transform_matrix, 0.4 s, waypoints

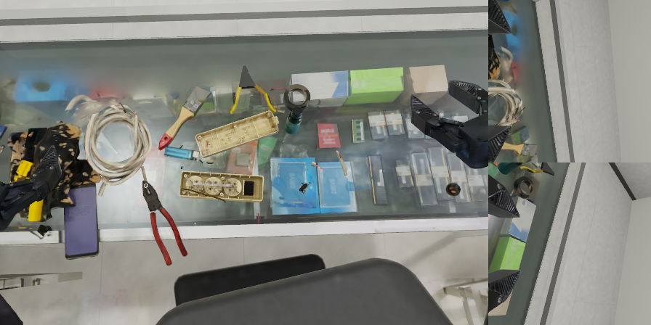R 375 -338 216, 77 16 -61, 22 -97 3, 65. L 383 333 236, 80 -21 -56, -27 -96 -3, 103. Camera 155 13 867, 22 -3 -97, -14 -99 0
right matrix: 0.593 0.224 0.774 0.375 0.157 -0.974 0.161 -0.338 0.790 0.026 -0.612 0.216; gripper: 0.065
left matrix: 0.535 -0.274 0.799 0.383 -0.182 -0.961 -0.207 0.333 0.825 -0.035 -0.564 0.236; gripper: 0.103

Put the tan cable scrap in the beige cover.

right matrix: 0.847 0.192 0.496 0.337 0.168 -0.981 0.093 -0.243 0.505 0.005 -0.863 0.085; gripper: 0.028
